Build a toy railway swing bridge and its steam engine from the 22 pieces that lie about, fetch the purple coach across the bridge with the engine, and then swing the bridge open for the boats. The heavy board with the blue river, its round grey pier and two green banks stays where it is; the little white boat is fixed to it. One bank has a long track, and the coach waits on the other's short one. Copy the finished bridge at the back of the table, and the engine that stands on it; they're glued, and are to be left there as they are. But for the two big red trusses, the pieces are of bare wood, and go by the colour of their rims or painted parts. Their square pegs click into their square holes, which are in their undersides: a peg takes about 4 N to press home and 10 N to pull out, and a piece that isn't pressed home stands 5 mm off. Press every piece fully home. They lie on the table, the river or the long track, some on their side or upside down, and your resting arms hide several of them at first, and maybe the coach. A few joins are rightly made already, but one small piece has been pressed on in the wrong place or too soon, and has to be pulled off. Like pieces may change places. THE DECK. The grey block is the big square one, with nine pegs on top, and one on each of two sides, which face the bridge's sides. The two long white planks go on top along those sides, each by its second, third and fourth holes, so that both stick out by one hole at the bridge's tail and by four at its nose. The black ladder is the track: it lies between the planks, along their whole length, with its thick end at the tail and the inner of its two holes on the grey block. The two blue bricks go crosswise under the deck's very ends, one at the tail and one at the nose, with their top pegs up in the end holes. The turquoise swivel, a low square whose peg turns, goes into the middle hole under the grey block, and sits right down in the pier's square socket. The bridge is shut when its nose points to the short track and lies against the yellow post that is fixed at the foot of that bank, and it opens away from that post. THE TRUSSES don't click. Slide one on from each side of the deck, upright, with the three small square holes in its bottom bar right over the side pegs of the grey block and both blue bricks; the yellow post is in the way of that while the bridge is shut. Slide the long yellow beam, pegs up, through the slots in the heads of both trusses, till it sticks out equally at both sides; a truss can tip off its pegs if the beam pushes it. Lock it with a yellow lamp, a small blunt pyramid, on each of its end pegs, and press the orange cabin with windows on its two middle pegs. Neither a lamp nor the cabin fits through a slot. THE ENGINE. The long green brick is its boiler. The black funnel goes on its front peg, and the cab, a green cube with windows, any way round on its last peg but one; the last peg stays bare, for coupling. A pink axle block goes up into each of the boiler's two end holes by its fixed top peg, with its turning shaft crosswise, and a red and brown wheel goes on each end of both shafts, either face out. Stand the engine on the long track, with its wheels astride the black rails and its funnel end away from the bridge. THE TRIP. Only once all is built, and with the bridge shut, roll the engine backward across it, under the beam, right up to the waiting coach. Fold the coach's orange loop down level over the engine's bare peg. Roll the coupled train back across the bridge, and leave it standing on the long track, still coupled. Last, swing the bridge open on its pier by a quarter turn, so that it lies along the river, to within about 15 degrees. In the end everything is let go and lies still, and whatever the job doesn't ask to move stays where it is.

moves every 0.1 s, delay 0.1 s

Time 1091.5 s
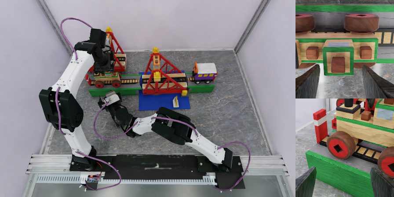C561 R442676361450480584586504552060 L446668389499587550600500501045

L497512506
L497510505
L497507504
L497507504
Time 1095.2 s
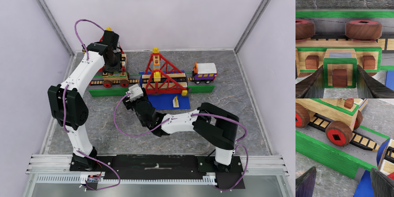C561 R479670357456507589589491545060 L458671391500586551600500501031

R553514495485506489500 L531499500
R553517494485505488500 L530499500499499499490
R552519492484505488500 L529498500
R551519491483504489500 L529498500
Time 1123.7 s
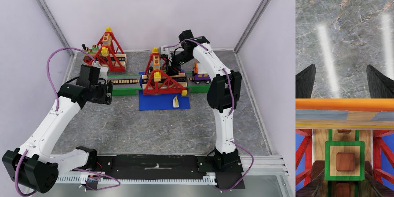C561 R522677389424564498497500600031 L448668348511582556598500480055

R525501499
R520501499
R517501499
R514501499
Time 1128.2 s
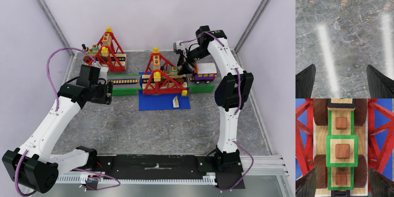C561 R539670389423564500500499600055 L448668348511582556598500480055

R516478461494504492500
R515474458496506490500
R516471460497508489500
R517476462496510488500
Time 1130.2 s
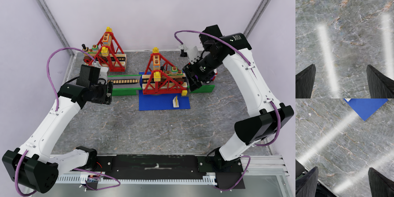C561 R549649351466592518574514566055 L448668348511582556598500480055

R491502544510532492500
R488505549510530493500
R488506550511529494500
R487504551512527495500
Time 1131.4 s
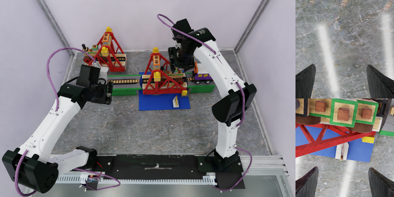C561 R535657379491591541599504513055 L448668348511582556598500480055

R497501525509508496500
R497501524508507496500
R497501523508506496500
R498500523508506496500
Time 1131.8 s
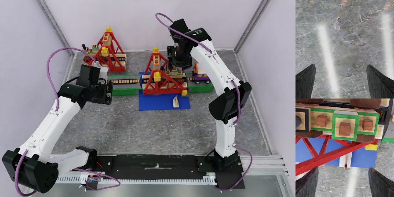C561 R534659382493590543600504507055 L448668348511582556598500480055

R499500522508505496500
R499500521508505496500
R500499518508504496500
R501497517508504496500
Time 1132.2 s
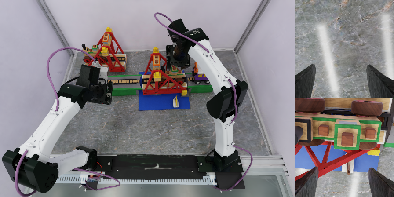C561 R533660385494590544600504505055 L448668348511582556598500480055

R501496515508503496500
R502497514507503496500
R502497514507503496500
R502497513507503495500
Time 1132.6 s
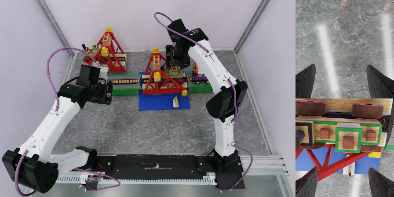C561 R533660386494589545600504504055 L448668348511582556598500480055

R502497512506502496500
R502498509504502497500
R503498507503501498500
R503498504
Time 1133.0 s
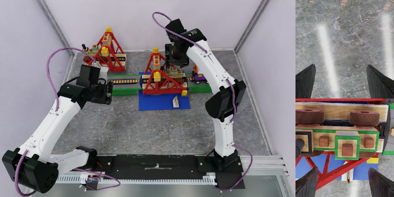C561 R533660388497587549600501503055 L448668348511582556598500480055

R502499501
hold
hold
hold
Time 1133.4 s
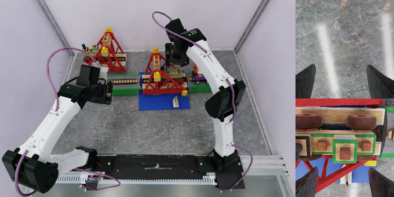C561 R533660389499586550600500502055 L448668348511582556598500480055

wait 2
R502508501
R504514503
R505519504
R504511503
R503503505
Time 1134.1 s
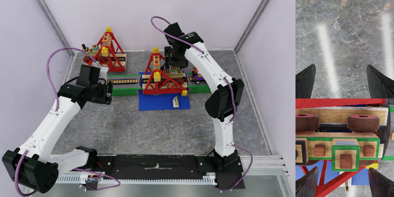C561 R533666389500588548600499502055 L448668348511582556598500480055

R502499504503499502500
R502501502
R502501501
R502499501
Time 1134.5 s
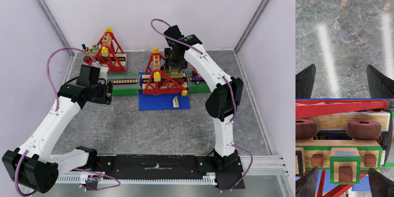C561 R533669391500587549600499502055 L448668348511582556598500480055

R503499501
R503499500
R503497499
R504495498
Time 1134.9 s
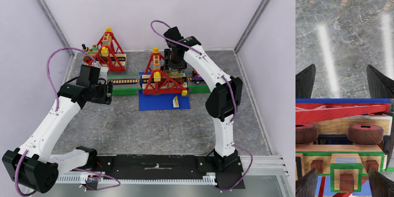C561 R533671392500587549600499502055 L448668348511582556598500480055

R504495498
R504495497
R504495497
R503495497
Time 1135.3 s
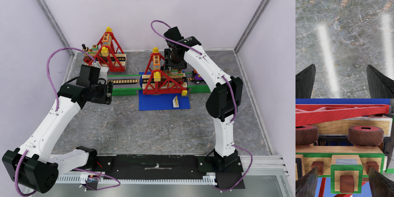C561 R533671392499587550600500502055 L448668348511582556598500480055

R502495497
R500495497
R499496497
R499497497
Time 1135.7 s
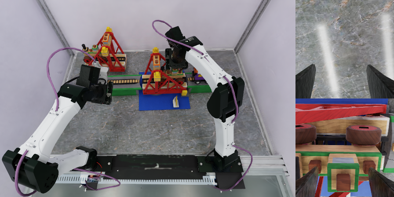C561 R534670392499587550600500503055 L448668348511582556598500480055

R499499498
hold
R500502499
R500502499
R500502499
R500502499
R500502499
hold
R500501500499500500462
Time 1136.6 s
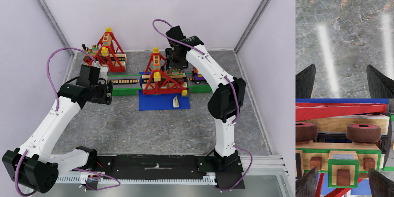C561 R534670392498586550600501503055 L448668348511582556598500480055

R500502500499500500462
R500501500500500500473
R499501501500500500488
R499501501500500500487
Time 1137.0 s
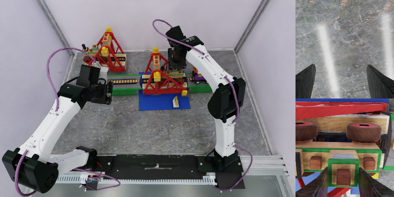C561 R534670391498587550600500503031 L448668348511582556598500480055

R500501501500500500487
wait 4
R506501500
R513500500
R521501500
R527501500
R523500500
R516500500
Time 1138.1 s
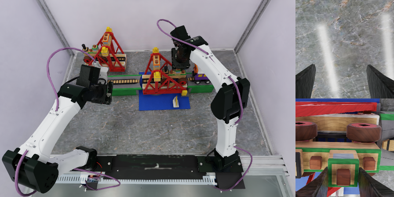C561 R539670392498587550600500502031 L448668348511582556598500480055

R511500500
R508501499
R510500499
R510500499
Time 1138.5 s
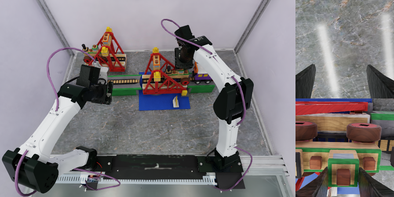C561 R543670392498587550600500503031 L448668348511582556598500480055

R509500499
R509500499
R509500499
R509500499
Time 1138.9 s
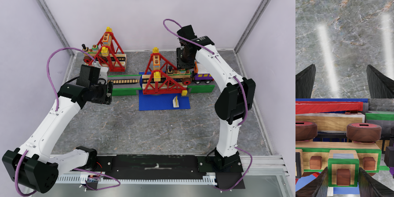C561 R545670392498587550600500503031 L448668348511582556598500480055

R509500500
R509500499
R509500499
R509500499
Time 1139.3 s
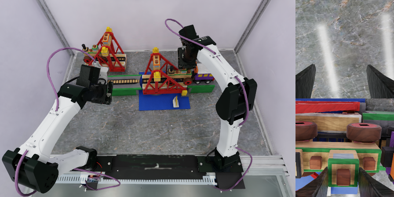C561 R546670392498587550600501503031 L448668348511582556598500480055

R508500499
R506500499
R503501499
R502500499
